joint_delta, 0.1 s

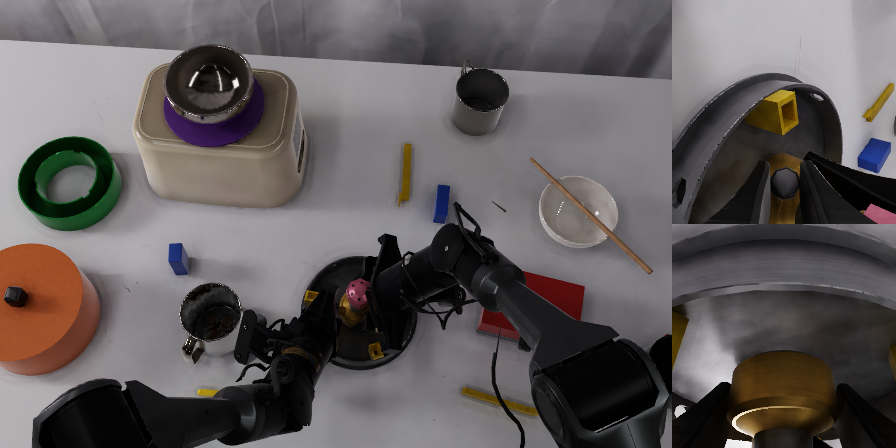R joints 19 122 -77 44 47 82, 336 -7 29, -4 53 -85, -100 -7 0, 56. L joints -57 107 -42 -67 -31 -52, 315 41 49, 73 -20 -66, 62 -23 75, 16. Camera 5 6 981, 43 3 -90, 7 -100 0

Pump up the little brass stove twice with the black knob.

R500500500500500500460 L511457540506508504484
